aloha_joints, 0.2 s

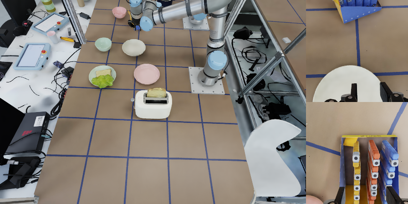R joints 80 -86 122 -140 -82 -210, 532 -293 142, 25 9 -96, -36 93 0, 59. L joints -100 -107 -99 -60 68 79, 544 35 181, 0 -39 -92, -100 0 0, 36. Camera 456 1138 999, -4 -49 -87, -100 -1 5
[-1.751, -1.859, -1.729, -1.048, 1.184, 1.376, 0.42, 1.404, -1.498, 2.125, -2.440, -1.437, -3.657, 0.68]

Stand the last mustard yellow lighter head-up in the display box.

[-1.751, -1.859, -1.729, -1.048, 1.184, 1.376, 0.42, 1.437, -1.483, 2.065, -2.399, -1.446, -3.625, 0.68]
